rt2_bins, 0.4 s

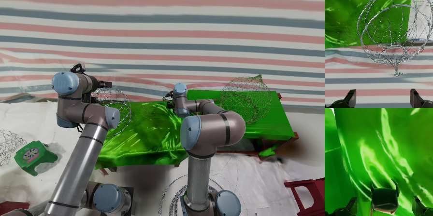R 620 -51 17, 18 0 -98, 1 100 0, 87. L 485 364 424, 67 0 -75, 0 100 0, 87. Camera -88 26 1076, 56 2 -83, 5 -100 1

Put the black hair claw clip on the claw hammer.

0 129 129 130 128 127 128 210 128 128 128 128 128 128 0
